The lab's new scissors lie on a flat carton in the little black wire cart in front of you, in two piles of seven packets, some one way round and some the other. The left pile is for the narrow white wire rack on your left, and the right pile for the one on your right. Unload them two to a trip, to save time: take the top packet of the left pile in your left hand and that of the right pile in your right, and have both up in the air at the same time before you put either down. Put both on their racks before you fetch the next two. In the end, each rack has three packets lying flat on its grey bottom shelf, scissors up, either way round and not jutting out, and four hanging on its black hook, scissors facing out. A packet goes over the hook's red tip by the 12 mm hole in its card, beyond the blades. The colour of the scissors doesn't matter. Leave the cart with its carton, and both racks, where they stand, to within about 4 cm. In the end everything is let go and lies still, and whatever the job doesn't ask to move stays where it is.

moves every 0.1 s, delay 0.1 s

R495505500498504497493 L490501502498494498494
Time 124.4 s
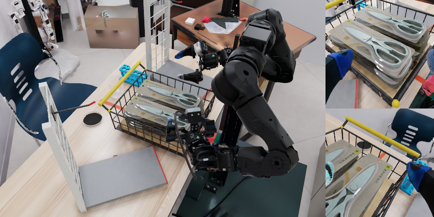C545 R514671479402518496493479598091e615661460 L520677417480525595598504519091e572638347

R490508501496508494493 L480503504496488496494
R485510498494511492488 L471502507495484495489e495507501
R482510499493513492491 L467502508494483494492e488507497
R481510498492513491489 L469504510493484493489
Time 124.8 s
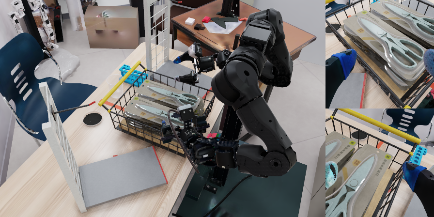C545 R511677480405529508504486599079e611663456 L511679418466533588593501536081e571641349

R481511499493513491493e477511499 L468503510494483494492
R481512499493513491491e476510505 L468502510495483495491
R481514498494512491494 L468502510495483495495
R481512499494511492495 L469503510495485495495
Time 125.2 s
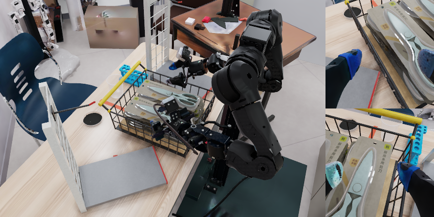C545 R506683480413544523522494597067e603666453 L497682422449545573582499558069e566649352

R482511498494510493500e472507503 L471502510496486495500
R484509499495509494500e476506510 L473503508497487495500
R485508499497507494500 L475503508497488496500
R486507500497507495500 L477504506497489496500
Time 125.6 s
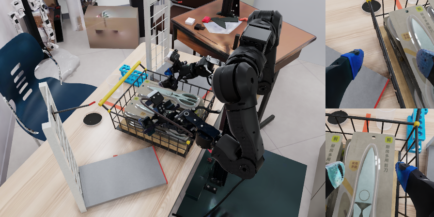C545 R500688479423556531536498593063e593669452 L486683425439553558568499573065e558659360

R487506499497506496500 L480504507497490496500
R490505499497504497500e485503516 L482504506497491496500
R492504500498503497500e489503522 L485504506498493497500
R494502502 L491503503499496498500
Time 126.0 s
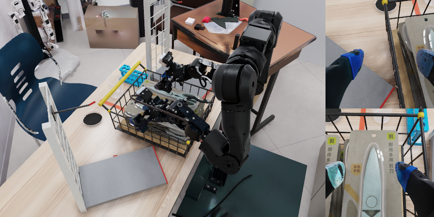C545 R497691479429562535544501590063e586670453 L477684427434558547558500582065e551665367

R494500500500500500500 L494503503499497498500
R496501499499501500500 L494503502499496497500
R496501499e496501517 L493503503500496497500
R497499499e497501521 L496503502
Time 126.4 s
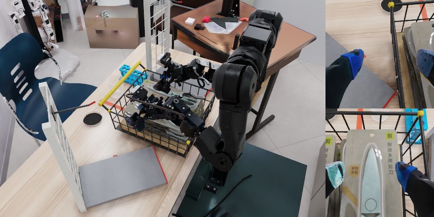C545 R496692479431563535546501589063e585670457 L474685428432560542553501585065e548667371

R497498502 L497503502499498498500
R498498502 L496503502499497498500
R498498501 L496502502
R498499501 L498503501500498498500
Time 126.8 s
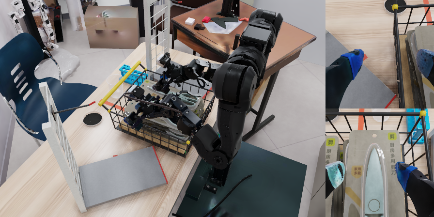C545 R496692478431563535546501589063e585670461 L472685428431561539550501587065e546668373

R498499501 L498503501
Re499500507 L499502502
Re499500506
L502502501
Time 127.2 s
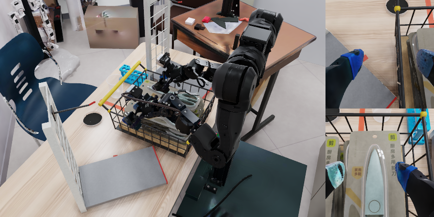C545 R495692478431563535546501589063e584670462 L470685428431562538549501587065e545668374

L502502500
L501501500
hold
hold
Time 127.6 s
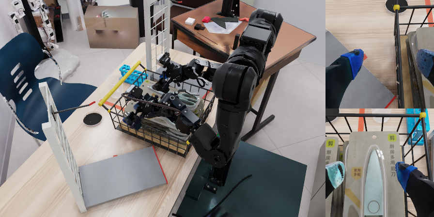C545 R495692479431563535546501589063e584670462 L471686429432562538549501587065e545669374

hold
R500506500498500494500
R501512499495500489500
R500517500494500487500
R499521500493500486500
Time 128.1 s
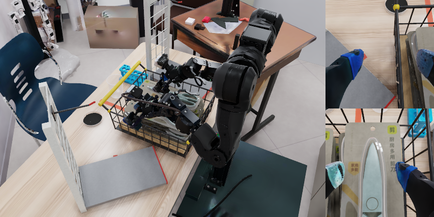C545 R496696478438571533546499589063e582670463 L471686429432563538549500587065e545669374

R499519501495500491493
R498513502498500497493
R500508501500500499476e500499507
R502506500500500498479e501499508
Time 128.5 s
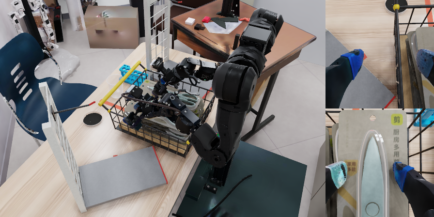C545 R495701478444578528545500589053e578670464 L471686429432563538549500587065e545669374

R503505500500500498466
R502504499499500499476
R502501499499500499479 L503501507498499498500
R502498499499500499480 L507502513498499496500
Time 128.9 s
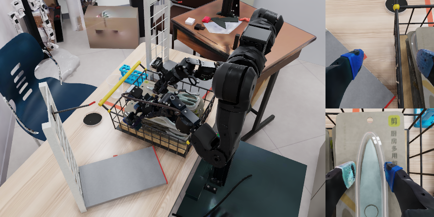C545 R495701479444578529546500589035e577669466 L471686429432563537548501588065e545669375

R502483500499500499480 L509501519499500496500
R503471500 L508502517498500497500
R503462507503500505490 L507502516498500497500
R504458514506500510490 L506501513
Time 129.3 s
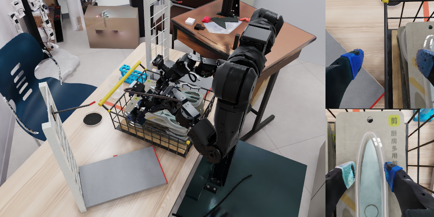C545 R497696478447580527545500589035e577669467 L475687435435568534547501588065e543670380

R508463516506501509490 L504500511499499498500
R513469518506501511490 L505501510
R517473523507501513490 L504501511499500498500
R517480522506502511490e530501498 L504502509
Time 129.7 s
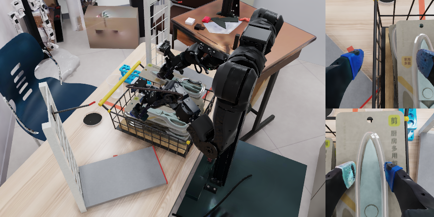C545 R500682485436569534546499589035e582669471 L477688439437571532546501589065e542671383

R517479521506502512490e529500494 L503501510499500498500e491499503
R518477522507502514490 L504501510e491499503
R517479520507501511490 L503500508499500499500
R518479520508501511490 L504502507499500498500
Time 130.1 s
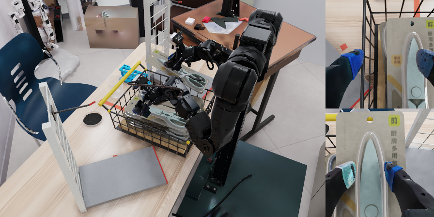C545 R506675493427555541548499587035e594668471 L479689442439573531546500589065e540671386

R518475521509501515490 L504502510499500498500
R515483516506502510490e524493494 L503501508
R514485514506502510490e523493491 L502500507499500499500
R515479515508502515490 L503501507
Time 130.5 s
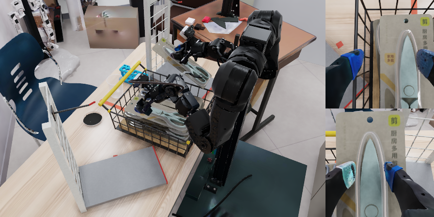C545 R512668500421539547550498587035e605665471 L480690445441575530546501589065e540671388

R518477516510503517490 L504501510499499499500
R517480513511502516490 L504502509499499498500
R514483509510502516490 L503501509
R512486508510503515490 L503501507500500499500
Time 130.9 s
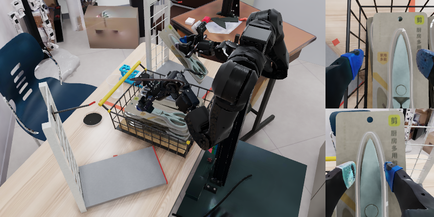C545 R517658505416512553553499585035e613662466 L482691448443577528545501589065e539671391

R511488506510503515490 L503501506
R510487504510502516490 L502500506499500499500
R508487504508502515490 L501500505
R506488504507502513490 L501500505
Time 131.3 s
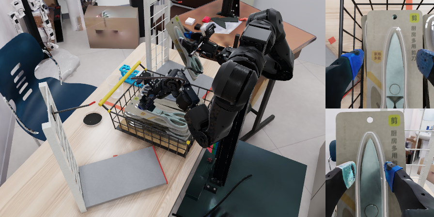C545 R521653507417486555555498583035e616660463 L483691450444578528545501589065e539671393

R505488504506502511490 L501500503
R503492503504501506490 L500500502
R500491503503501504490 L499499502
R499489503503501505490 L499499502
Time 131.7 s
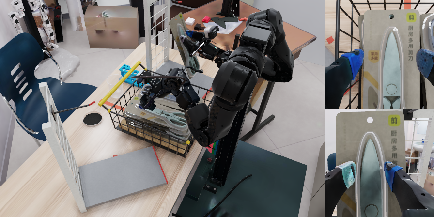C545 R522651509420475555557499582035e615661461 L484692451444578527545501589065e539671394

R499487503503501505490 L500499502500500500500
R499488503503500505490 L500499502
R499488503503500505490 L500500502
R500491502502501504490
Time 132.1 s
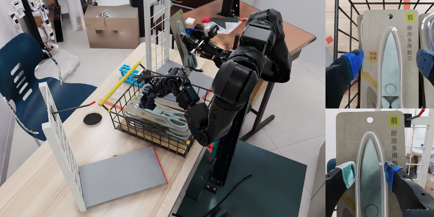C545 R521648509422469555557500582035e613662462 L484692451445579527545501589065e539671395

R500494501
R501495500
R501495500
R501495500
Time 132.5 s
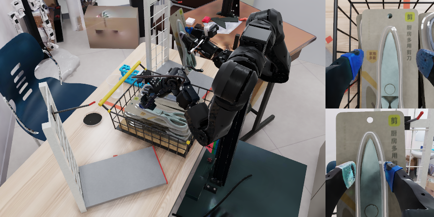C545 R521648510423468555558500582035e613662462 L484692452445579527545501589065e539671395

R500495500
R500496500
R500497500
R501498500
hold
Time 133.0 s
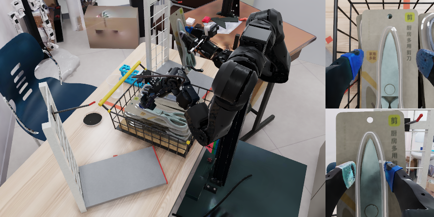C545 R521647510423467555558501582035e612662462 L484692452445579527545501589065e539671395

hold
hold
hold
R506500509 L500509501
R512499517 L500519502
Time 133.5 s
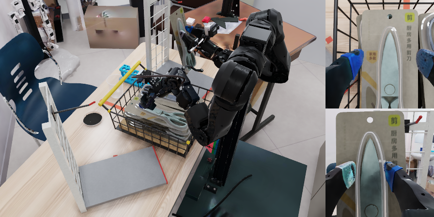C545 R522646510424466555558501581035e613662462 L483692452444578527545501589065e539671395

R515499521500500500490 L502523501500500498495
R515501520 L503523499499500498495
R513501518 L502516499499500499494
R512501517500500500490 L503513498
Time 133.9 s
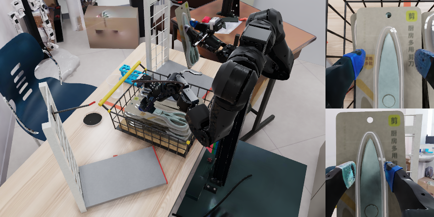C545 R527644518424465555558503581035e615661465 L483698453443578528545501589060e541671394

R509501516 L502508499500500499478
R508502515 L502506499500500499479
R505501513 L502504499500500499465
R504501512 L503504498500500498475e497500496
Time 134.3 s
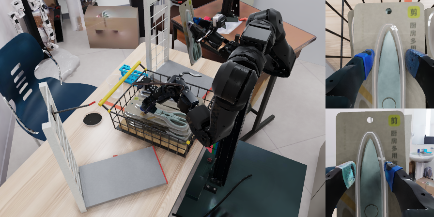C545 R531644524425464555558503581035e616659467 L483700453443577528545501589036e541671394

R501502511 L503500498500500498482e495500496
R499502510 L502496498499500499482
R497501507 L502483498499500499482
R497500505 L501469498
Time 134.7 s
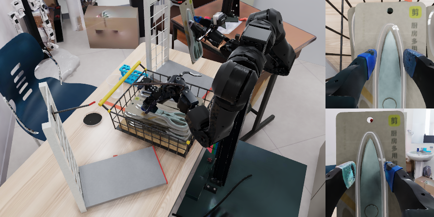C545 R531645527424466555558503581035e617659469 L484700453445579527545501589033e540671393

R498500503 L497471499
R499501502 L494474491502499505490
L492475482501497508490
L490469478502497510490
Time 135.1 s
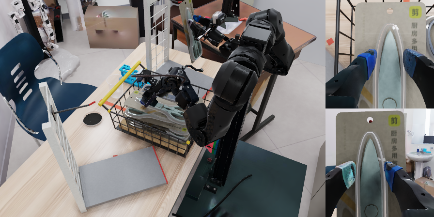C545 R531645528424465555558503581035e616659469 L483689451441576528544501590033e538671393

L491475474502496510490e511502487
L487477470502495512490e517502485
L489482470502495512490
L488480471503495513490
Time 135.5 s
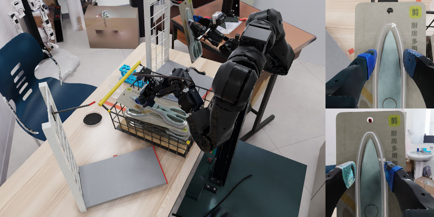C545 R531645528424466555558503581035e616659470 L478679442429565527539504592033e540671388

L487479469503495513490
L488481472502496512490
L489480471502495514490e520498487
L489479471503494516490e525498490
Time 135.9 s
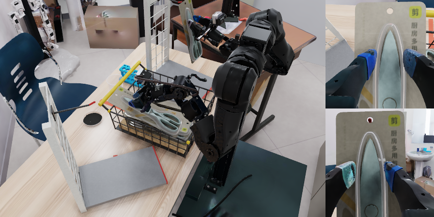C545 R531645528424466555558503581035e616659470 L473671431417550524532508594033e544670380

L493485477502495511490
L493485480502495512490
L491480478503494516490
L491480476503493518490e521497497
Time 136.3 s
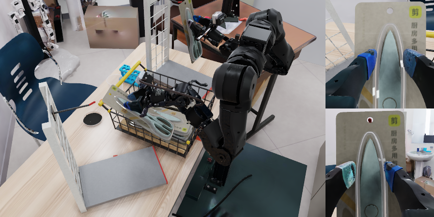C545 R531645528424466555558503581035e616659470 L469663423407532520524508597033e551669377

L493482479503493518490e521498503
L495486484503492518490
L496488487503492518490
L497488489503493517490
